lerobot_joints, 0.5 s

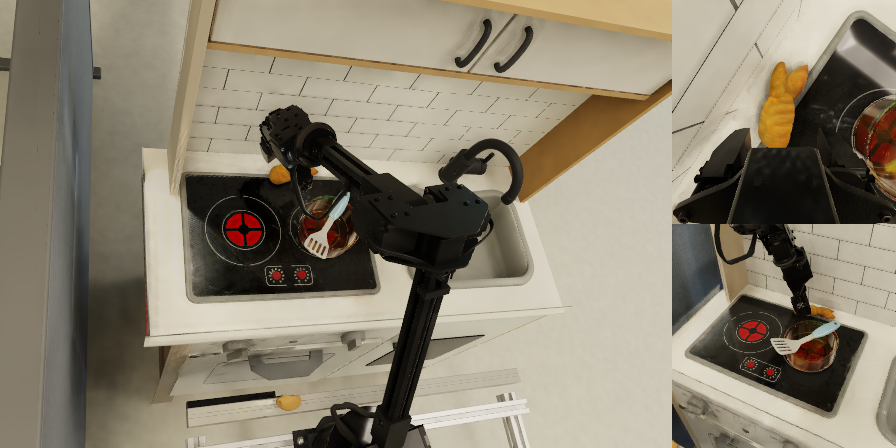R joints 10 32 5 -23 48 80, 396 25 105, 17 -26 -95, -82 -57 1, 55. Camera -3 249 765, 40 -37 -84, -15 -93 34
{"j1.pos": 10.1, "j2.pos": 31.8, "j3.pos": 5.0, "j4.pos": -22.8, "j5.pos": 48.0, "j6.pos": 79.6, "grip.pos": 99}

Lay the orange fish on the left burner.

{"j1.pos": 9.0, "j2.pos": 35.1, "j3.pos": 5.0, "j4.pos": -24.6, "j5.pos": 44.0, "j6.pos": 81.4, "grip.pos": 90}
